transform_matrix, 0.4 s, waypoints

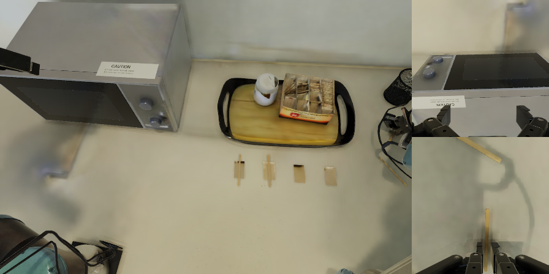R 581 -498 16, 34 -15 -93, 41 91 0, 14. L 375 466 430, 49 1 -87, 0 100 1, 88. Camera 96 4 778, 44 14 -89, 17 -98 -8
right matrix: -0.848 0.410 0.336 0.581 0.380 0.912 -0.155 -0.498 -0.370 -0.004 -0.929 0.016; gripper: 0.014
left matrix: -0.873 0.001 0.488 0.375 0.005 1.000 0.008 0.466 -0.488 0.010 -0.873 0.430; gripper: 0.088

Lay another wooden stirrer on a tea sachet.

right matrix: -0.849 0.408 0.336 0.581 0.378 0.913 -0.153 -0.498 -0.370 -0.003 -0.929 0.013
